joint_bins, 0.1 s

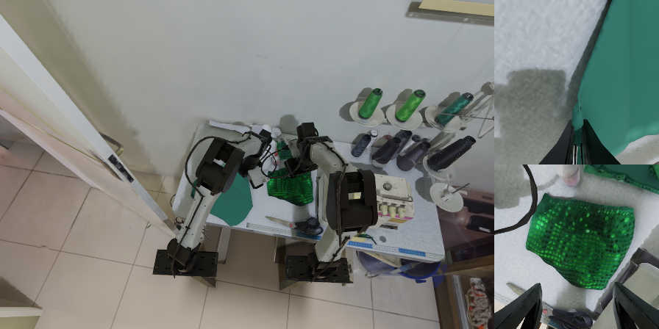R joints 8 101 67 -45 -3 -17, 345 -159 157, 17 8 -98, 43 -90 0, 62. L joints -29 139 98 -54 -9 114, 380 39 40, -1 18 -98, -60 79 15, 8. Camera -124 22 1047, 48 1 -88, 4 -100 1

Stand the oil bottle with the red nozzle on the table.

128 128 128 128 128 128 152 128 128 128 128 128 128 0
